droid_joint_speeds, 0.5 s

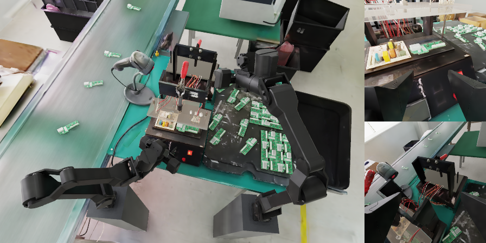R joints 21 87 96 -38 -13 12, 403 -113 363, 72 52 -47, 43 -86 -29, 86. L joints -61 64 14 26 -24 -10, 216 74 107, 77 -52 -38, -56 -83 0, 51. Camera -142 12 942, 50 2 -87, 8 -100 2

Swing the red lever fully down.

[0.32, 0.25, 0.25, 0.13, -0.18, 0.21, 0.00, 0.00, 0.00, 0.00, 0.00, 0.00, 0.00, 0.41]
